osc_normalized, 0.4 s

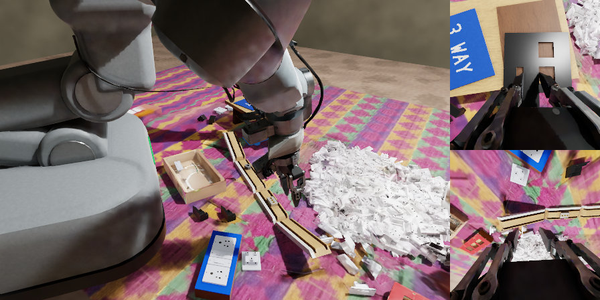R 343 -294 173, 21 0 -98, 0 100 0, 45. L 523 269 134, 49 5 -87, 11 -99 0, 32. Camera -5 -793 663, 28 81 -51, 95 -32 0

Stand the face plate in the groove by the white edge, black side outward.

[0.000, 0.000, 0.000, 0.000, 0.000, 0.000, 0.10, 0.000, -0.001, 0.000, -0.004, -0.007, -0.002, 0.07]
